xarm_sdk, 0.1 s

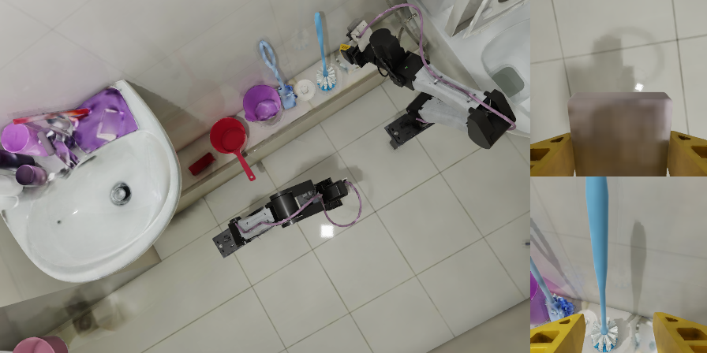R 304 -274 423, 84 21 -49, 25 -97 0, 44. L -45 10 100, -1 -37 -93, -99 15 -5, 54. Camera -105 62 1665, 16 8 -98, -53 -83 -16
right.set_servo_cartesian([304.0, -273.9, 422.8, 179.6, -60.5, 14.6])
right.set_gripper_position(395)
left.set_servo_cartesian([-45.2, 9.8, 100.5, -177.1, -21.8, -99.7])
left.set_gripper_position(485)

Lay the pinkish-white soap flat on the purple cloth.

right.set_servo_cartesian([304.0, -274.0, 422.8, 179.6, -60.6, 14.5])
right.set_gripper_position(402)
left.set_servo_cartesian([8.2, -13.8, 160.3, -175.6, -27.2, -92.5])
left.set_gripper_position(438)
